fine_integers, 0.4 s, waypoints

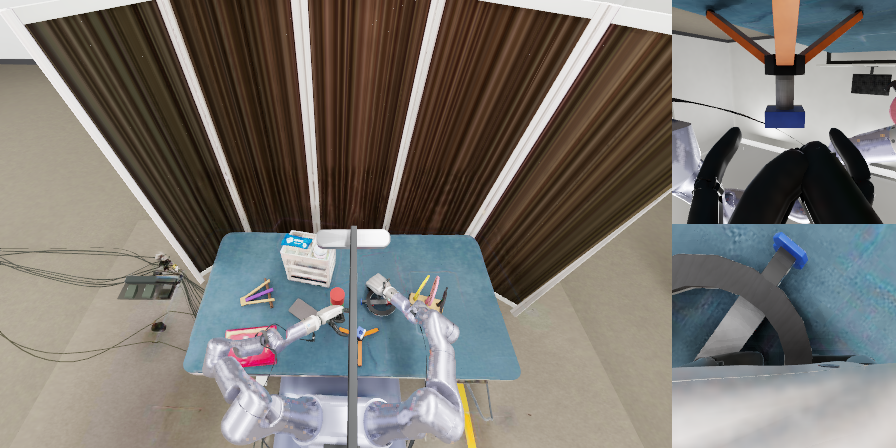R 516 -145 14, -16 16 -97, 77 64 -2, 33, tips -14 96 115, -32 119 142, -31 74 86, -43 74 67, -58 71 57. L 325 -27 119, -48 -86 -18, 88 -48 0, 70, tips 26 83 132, 44 139 146, 34 77 77, 47 83 63, 62 81 51. Camera -63 18 1289, 62 2 -79, 3 -100 0
51592,-14456,1427,-12495,-26432,-1110,3260,-1405,9598,11492,-3182,11895,14213,-3113,7406,8602,-4263,7440,6712,-5848,7130,5717,32480,-2690,11872,17309,10226,-14498,7038,2551,8310,13215,4430,13874,14553,3370,7687,7699,4668,8336,6267,6153,8088,5134

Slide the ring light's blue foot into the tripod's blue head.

51757,-14490,1432,-12495,-26440,-1106,4078,-1434,9551,11584,-3189,11997,14240,-3114,7406,8602,-4263,7440,6712,-5848,7130,5717,32481,-2666,11844,17303,10214,-14498,6745,2555,8297,13225,4428,13894,14553,3370,7688,7699,4665,8338,6264,6153,8088,5134
